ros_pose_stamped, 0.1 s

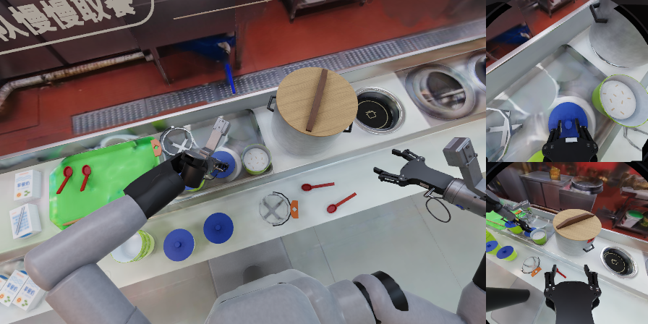R 262 -433 264, 76 30 -57, 38 -92 3, 70. L 490 -6 32, 30 -30 -91, -70 -71 0, 36. Camera 187 4 845, 32 -11 -94, -31 -95 0
right_pose: {position: {x: 0.2623, y: -0.4332, z: 0.2640}, orientation: {x: -0.869, y: -0.177, z: -0.456, w: 0.078}}
right_gripper: {position: 0.0704}
left_pose: {position: {x: 0.4902, y: -0.0055, z: 0.0316}, orientation: {x: 0.903, y: -0.371, z: 0.200, w: 0.084}}
left_gripper: {position: 0.0364}

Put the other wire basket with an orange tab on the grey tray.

left_pose: {position: {x: 0.4871, y: -0.0024, z: 0.0473}, orientation: {x: 0.903, y: -0.371, z: 0.201, w: 0.083}}
left_gripper: {position: 0.0359}
